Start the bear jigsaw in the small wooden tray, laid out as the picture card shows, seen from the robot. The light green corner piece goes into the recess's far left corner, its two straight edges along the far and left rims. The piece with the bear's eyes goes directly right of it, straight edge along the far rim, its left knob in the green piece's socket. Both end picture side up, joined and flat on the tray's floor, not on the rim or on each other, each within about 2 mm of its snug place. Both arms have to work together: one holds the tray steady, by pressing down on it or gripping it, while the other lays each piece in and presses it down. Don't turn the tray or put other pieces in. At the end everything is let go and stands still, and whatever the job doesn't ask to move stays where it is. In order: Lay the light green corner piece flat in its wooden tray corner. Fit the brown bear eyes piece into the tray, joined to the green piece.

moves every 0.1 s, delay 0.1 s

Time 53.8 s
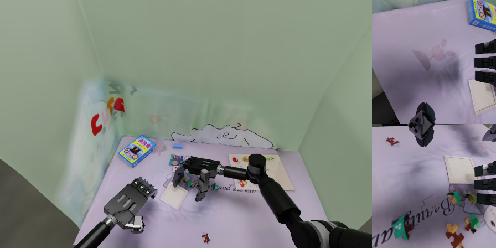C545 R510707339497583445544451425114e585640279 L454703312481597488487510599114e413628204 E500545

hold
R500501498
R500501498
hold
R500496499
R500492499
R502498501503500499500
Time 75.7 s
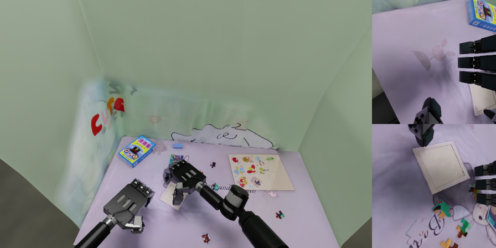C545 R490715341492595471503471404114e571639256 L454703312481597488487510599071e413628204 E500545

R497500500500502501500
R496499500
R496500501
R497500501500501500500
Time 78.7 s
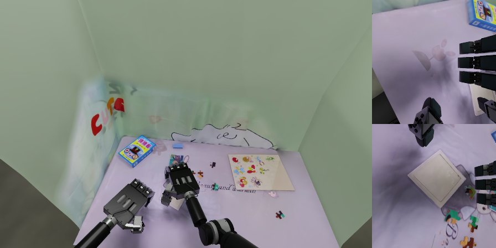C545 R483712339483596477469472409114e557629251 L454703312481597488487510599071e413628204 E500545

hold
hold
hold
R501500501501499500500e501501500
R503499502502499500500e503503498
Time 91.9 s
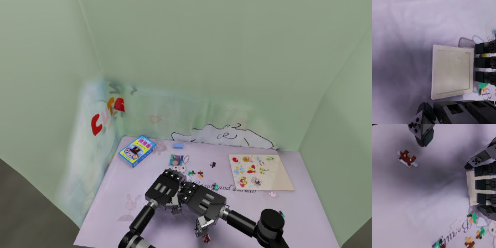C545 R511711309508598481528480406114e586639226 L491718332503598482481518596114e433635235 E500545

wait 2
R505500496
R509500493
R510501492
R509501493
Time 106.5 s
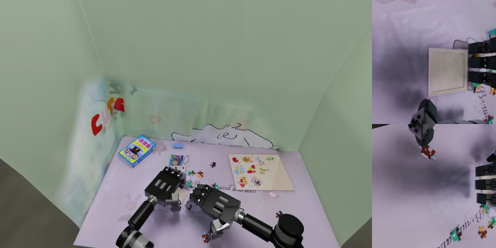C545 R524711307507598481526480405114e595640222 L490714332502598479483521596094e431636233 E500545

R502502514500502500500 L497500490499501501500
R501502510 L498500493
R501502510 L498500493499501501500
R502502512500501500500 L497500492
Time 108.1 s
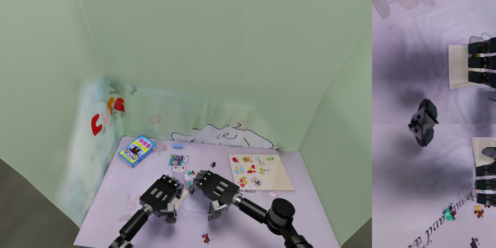C545 R527713325506598481519481404114e593644234 L486714321498597474486525596094e424635224 E500545

R495502503 Le496503501
R496502502
R496502502
R496502502
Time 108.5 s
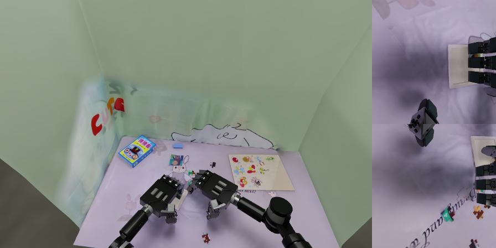C545 R525714326506598481519480404114e592644236 L487713320497597475487524596094e423636223 E500545

R497501501
R498501501
R498502501
R497502502
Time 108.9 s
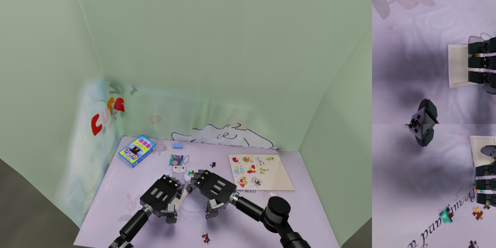C545 R524714326506598481519480404114e592644236 L487713320498597475487524596094e423636223 E500545

R497501502
R498501501
R498501501
R498501501
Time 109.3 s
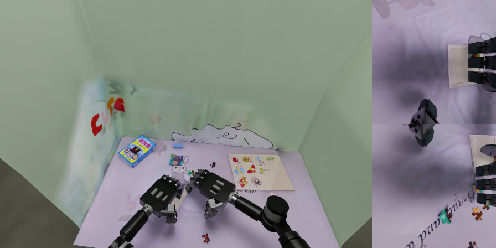C545 R523715327506598481519480404114e591644237 L487713320498597475487524596094e423636223 E500545

R498501501
R498502501
R497501501
R498501501
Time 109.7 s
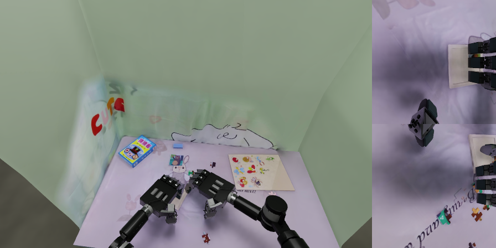C545 R523715327506598481519480404114e590644238 L487713320498597475487524596094e423636223 E500545

R498501501
R498501501
R498501501
hold
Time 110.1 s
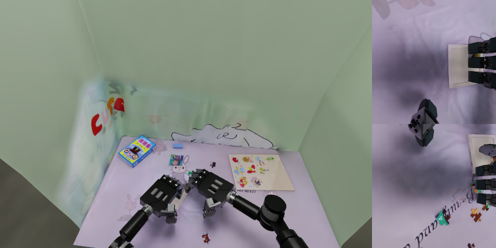C545 R522715328506598481519480404114e590644238 L487713320498597475487524596094e423636223 E500545

hold
hold
R499502499501501499500 L499500501
R498503498503501498500
R497503498503500497500 L499501501
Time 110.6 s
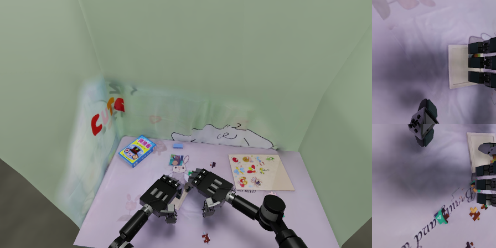C545 R521715328507598483518482403114e589644238 L486714320497597475487525596094e422636224 E500545

R498502498502500498500
R498502499502500498500 L500501501
R499502499
R499502499 L500501501
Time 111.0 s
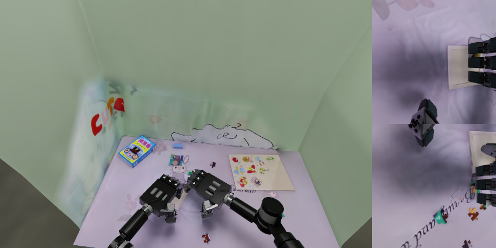C545 R521716328510598486517484403114e588643237 L486713321497597475487524596094e422636224 E500545

R500503500 L499502501
R500503500 L499501501
R500502500 L499502501
R500502500 L500503500
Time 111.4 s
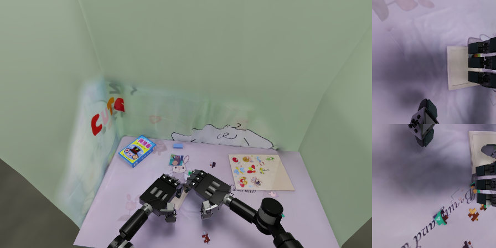C545 R520716328510599486517485403114e588643237 L486713321498597475487524596094e422636224 E500545

R500502500 L500503500
R500502499
L500502500
L500503500
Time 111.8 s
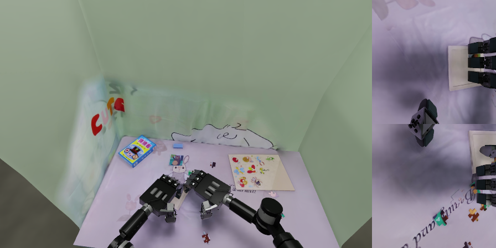C545 R520717328510599486517485403114e588643237 L486715321498597475487525596094e422636225 E500545

L500503500
hold
hold
hold
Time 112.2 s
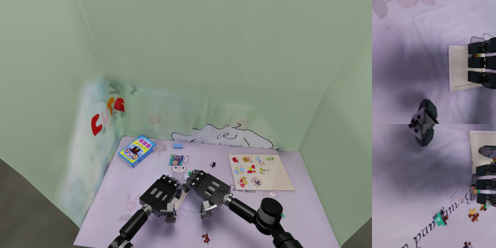C545 R520717328510599486517485403114e588643237 L486715321498597475487525596094e422637225 E500545

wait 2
R500499500500503500500
R499497500500505500500
R498497499500506500500
R498497499500506500500
R498499499500503500500
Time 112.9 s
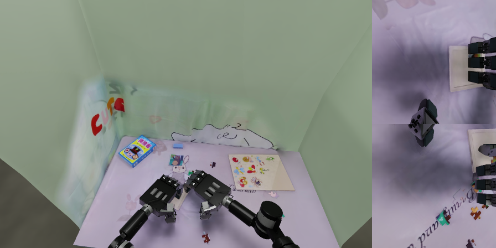C545 R520716327510598486511485402114e586642234 L486715321498597475487525596094e422637225 E500545

R499502500
R500503500
R500503500e507503502
R500503500e508504502
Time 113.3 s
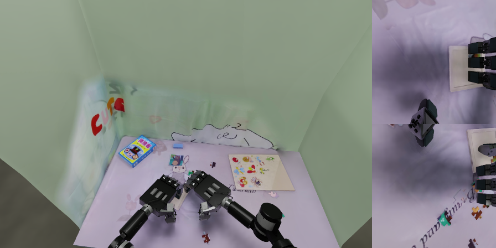C545 R519717327510598485509485402114e585641233 L486715321498597475487525596094e422637225 E500545

R500503500
hold
hold
hold
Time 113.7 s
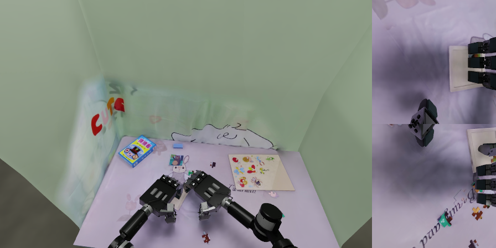C545 R519717327509599485509484402114e587642234 L486715321498597475487525596094e422637225 E500545

hold
L499501499500501500506
L499501497500501500506
L498501497
L499500497500500500505
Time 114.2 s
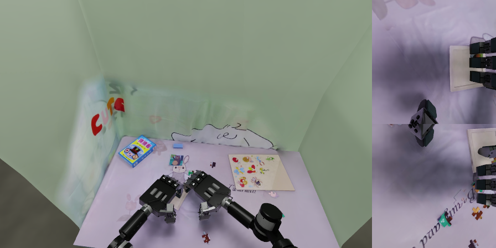C545 R519717327509599485509485402114e587642234 L485715321497597475487524596100e422637225 E500545

L499501497500500500506
L498501497
L498501498
L499501497499500500505
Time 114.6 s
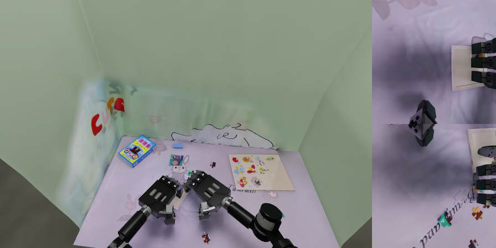C545 R519717327509599485509485402114e587642234 L485715320497597475487524596105e421637224 E500545

L499500497500500500505
L499501497e504498497
L499501498
L499500499
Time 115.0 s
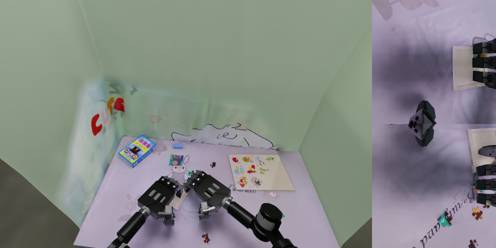C545 R519717327509599485509485402114e587642234 L484715319498597475487524596109e421636223 E500545

L499501498500500500506
L499501498500500500506
L499500497
L498501497
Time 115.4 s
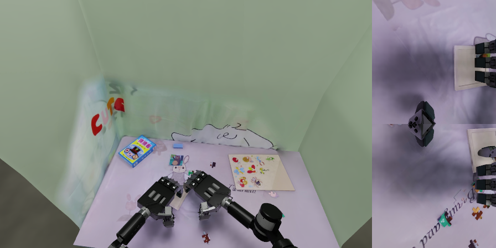C545 R519717327509599485509485402114e587642234 L484715318497597475487524596114e421636222 E500545

L499501498
hold
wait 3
L498504497502500498500
L496506495505500497500
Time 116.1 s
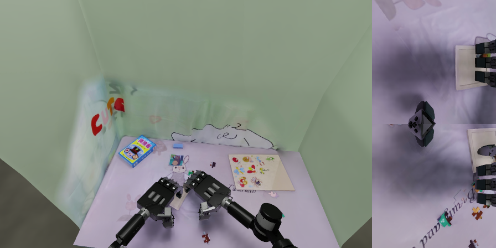C545 R519717327509599485509485402114e587642234 L484715318498597476488523596114e421636222 E500545

L496507494506500496500
L496507494506500495500
L498505497504500497500
L499503500e506499501
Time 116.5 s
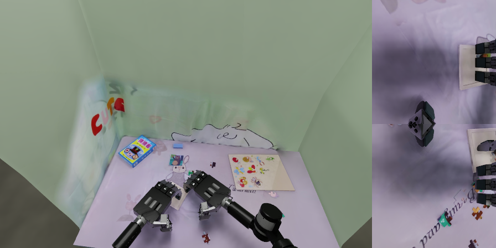C545 R519717327509599485509485402114e587642234 L482718316504599484489517598114e420636221 E500545

L500503501e508499501
L500504500
R500497500 L500503500
R500493500e506502497
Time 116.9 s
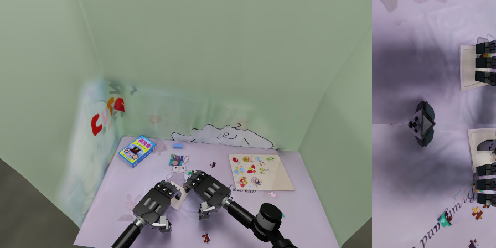C545 R519717327509598485509484402114e587642234 L482719316504599485489515598114e421636222 E500545

R500492505501496499500e509505505
R499492510501492499500
R499494510501493499500
R495497509502495498500
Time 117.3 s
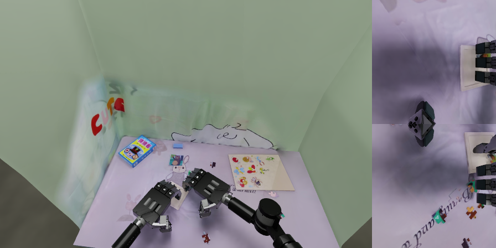C545 R519714329511598486515485402114e589644237 L482719316504599485489515598114e422636222 E500545

R490499508502495499500
R489499508502495499500
R490499507501496499500
R491499507501497500500
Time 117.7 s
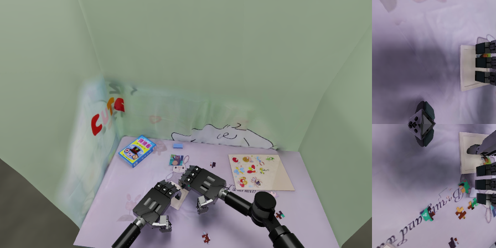C545 R516713332513599489521487403114e589644241 L482719316504599485489515598114e422636222 E500545

R492500506501497500500
R493500505501497499500
R493499505
R494500504501498500500
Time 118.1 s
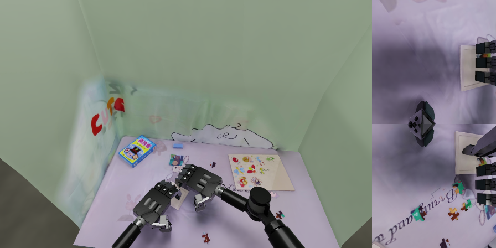C545 R513713335515599492525488404114e588645246 L482719316504599485489515598114e422636222 E500545

R494500504
R495499503500498500500
R496500503
R496500503501498500500
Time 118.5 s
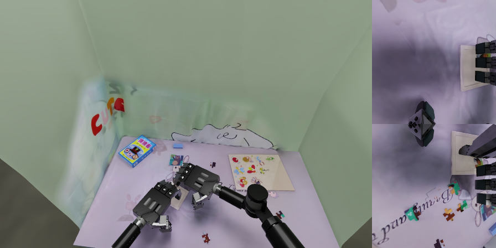C545 R510713336515599492528488405114e587645249 L482719316504599485489515598114e422636222 E500545

R496500502
R496500502
R496500502500499499500
R497499502
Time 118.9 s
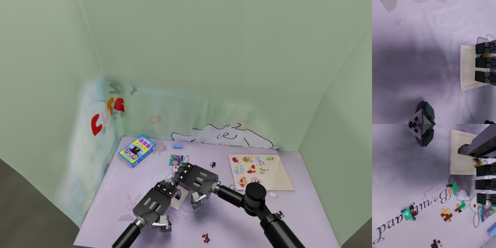C545 R509713337516598493529489405114e586645251 L482719316504599485489515598114e422636222 E500545

R497499502
R498500501501499500500
R498500501
R498501501
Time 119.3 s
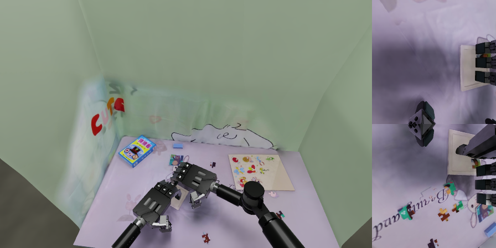C545 R508713338517598494530489405114e586645252 L482719316504599485489515598114e422636222 E500545

R498501502500499500500
R497500502
R497499502
R498500501500499500500
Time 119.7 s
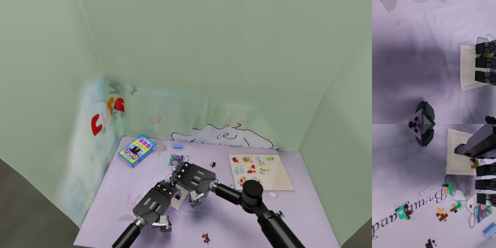C545 R507713338517598495531490406114e585645253 L482719316504599485489515598114e422636222 E500545

R498500501
R498500501
R498500501500499500500
R498500501
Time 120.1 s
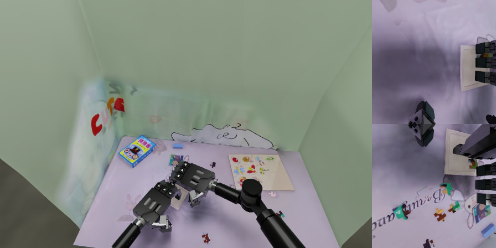C545 R506712339517598495532490406114e585645254 L482719316504599485489515598114e422636222 E500545

hold
hold
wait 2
R500503499
R499505498
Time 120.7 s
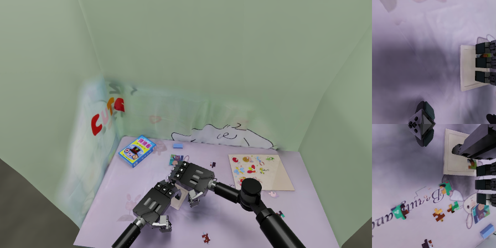C545 R506713339517598495533490406114e585645255 L482719316504599485489515598114e422636222 E500545

R499505497
R500504498
R500504498
R500504499
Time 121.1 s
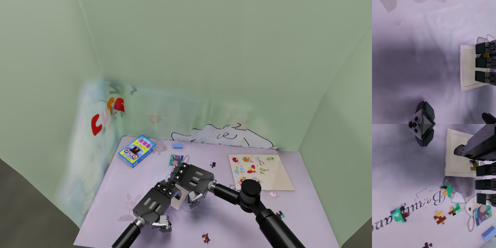C545 R506714338517598495533490406114e585645255 L482719316504599485489515598114e422636222 E500545

R500503500
R500503500
R500503500
R500503500
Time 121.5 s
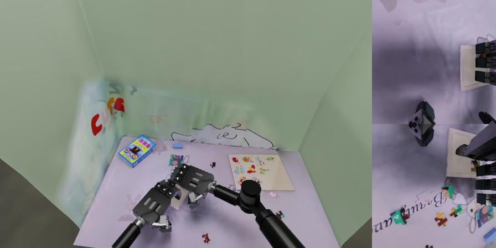C545 R506716338517598495533490406114e585645255 L482719316504599485489515598114e422636222 E500545

R500502500
R501503500
R501503500
R500503500
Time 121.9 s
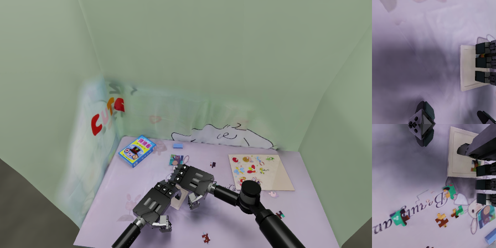C545 R506717338517598495533490406114e585645255 L482719316504599485489515598114e422636222 E500545

R500503500
R500503500
R500503500
R500503500
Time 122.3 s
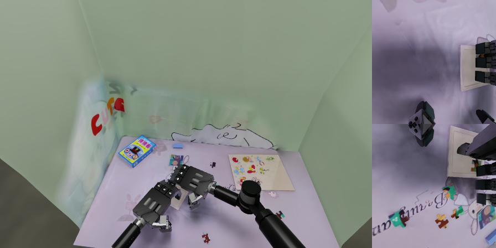C545 R506717338517598495533490406114e585645256 L482719316504599485489515598114e422636222 E500545

R500503500
R500502500
hold
hold
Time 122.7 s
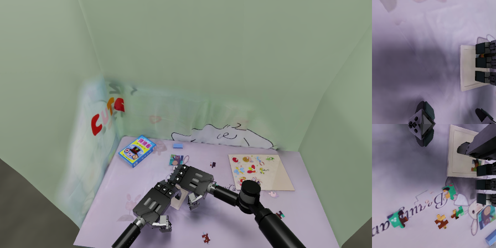C545 R505718338516599495533490406114e585644256 L482719316504599485489515598114e422636222 E500545

hold
R501499500
R501498501
R501499502
R501500502
R501500503
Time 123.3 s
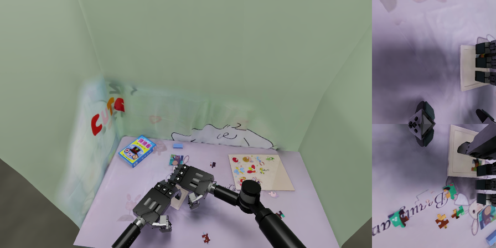C545 R506717338516598495533489406114e585645256 L482719316504599485489515598114e422636222 E500545

R500501502
R500501502
R500500502
R500500503
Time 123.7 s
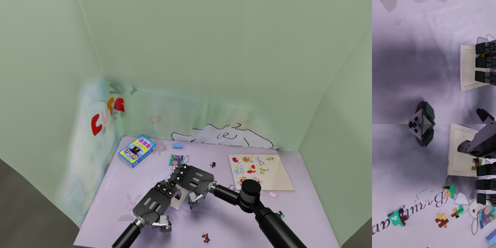C545 R506718339517598495533490406114e585645257 L482719316504599485489515598114e422636222 E500545

R501500502
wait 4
R499500499
R498501498
R498501498
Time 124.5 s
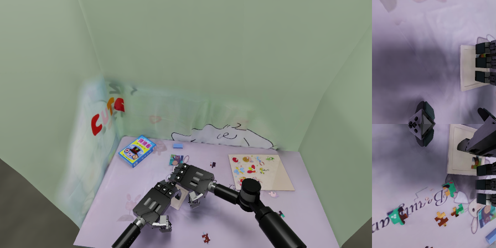C545 R506717339517598495533490406114e585645258 L482719316504599485489515598114e422636222 E500545

R499500498
R499501499
R500503499
R500503500
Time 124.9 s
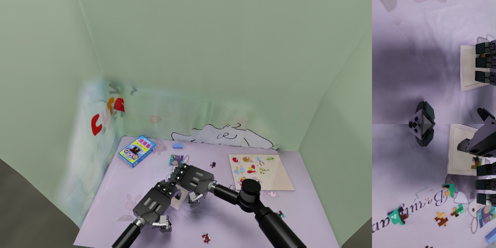C545 R506718339517598496533490406114e585644257 L482719316504599485489515598114e422636222 E500545

R500502501
R501501502
R501500502
R501501502
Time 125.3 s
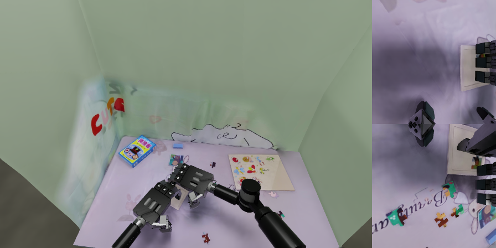C545 R506718339516599495533490406114e585644258 L482719316504599485489515598114e422636222 E500545

R501501502
R501501502
R501501503
R501501503
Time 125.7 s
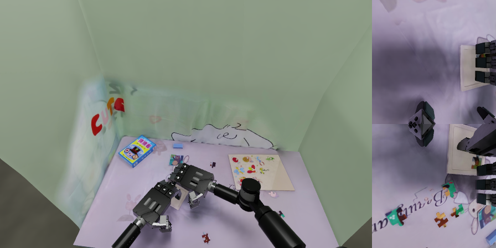C545 R506718340516599495534489406114e585644259 L482719316504599485489515598114e422636222 E500545

hold
hold
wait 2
R500498499
R499496497
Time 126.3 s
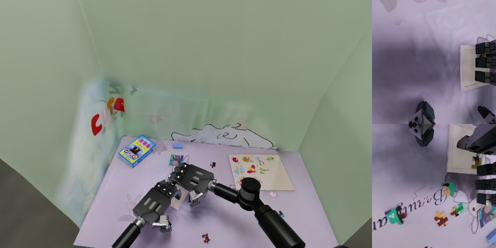C545 R506718341516599495533490406114e585644259 L482719316504599485489515598114e422636222 E500545

R498497497
R498500496
R498500497
R499500497
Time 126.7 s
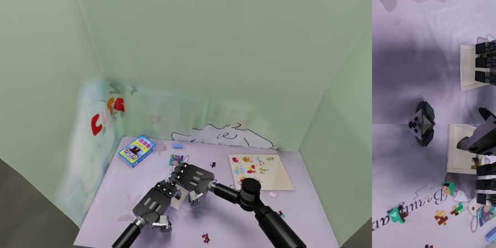C545 R507717340517598495533490406114e585644258 L482719316504599485489515598114e422636222 E500545

R498500497
R498500497
R499501499
R500503500
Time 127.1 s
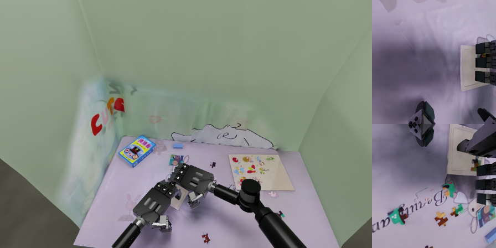C545 R506717339517598495533490406114e585644257 L482719316504599485489515598114e422636222 E500545

R500502500
R499502500
R500502501
R501501502
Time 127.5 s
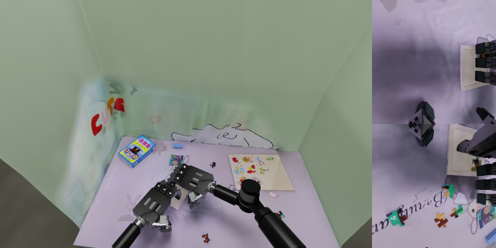C545 R506718339517599495533490406114e585644257 L482719316504599485489515598114e422636222 E500545

R501500502
R500500502
R500501502
R501501503
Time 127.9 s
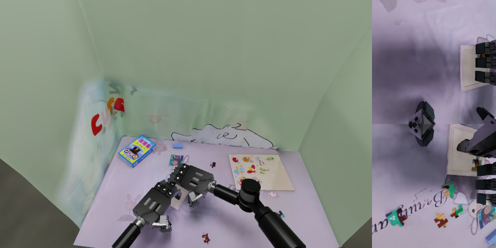C545 R506718339516599495534490406114e585644258 L482719316504599485489515598114e422636222 E500545

R501500502
hold
hold
hold
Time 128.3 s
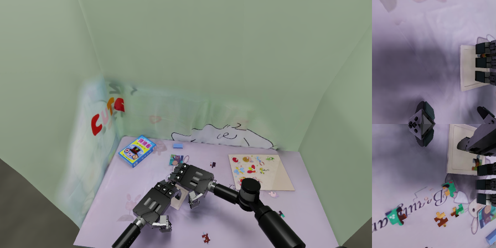C545 R506718340517598495534490406114e585644258 L482719316504599485489515598114e422636222 E500545

R503496499
R506491497
R509490497
R509490497
R506493498
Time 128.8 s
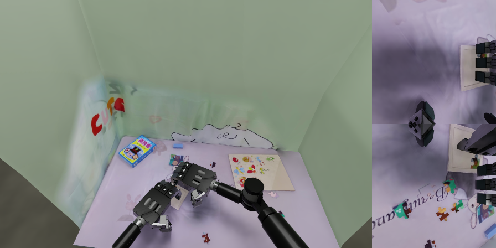C545 R509714340517598495533490406114e587645256 L482719316504599485489515598114e422636222 E500545

R506496495500500500479
R509497493500501500479
R512498492499501500506
R511497491
